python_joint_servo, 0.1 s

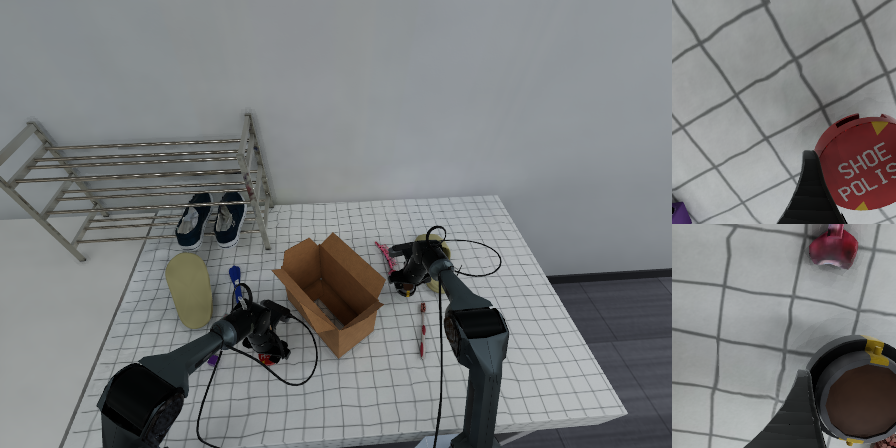R joints 2 123 -95 3 57 -8, 460 -256 53, 17 4 -98, 21 -98 -1, 60. L joints -31 97 -57 -1 51 -2, 264 149 57, 3 -1 -100, -48 -88 0, 56. Camera -73 -9 926, 67 -3 -74, -4 -100 1
right.servo_j([0.037, 2.149, -1.656, 0.044, 0.993, -0.141])
right.gripper.move(0.060)
left.servo_j([-0.537, 1.701, -0.997, -0.015, 0.893, -0.037])
left.gripper.move(0.056)

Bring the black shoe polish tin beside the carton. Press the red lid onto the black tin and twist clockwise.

right.servo_j([0.042, 1.959, -1.488, 0.039, 1.051, -0.141])
right.gripper.move(0.020)
left.servo_j([-0.499, 1.458, -0.916, -0.015, 0.924, -0.034])
left.gripper.move(0.015)
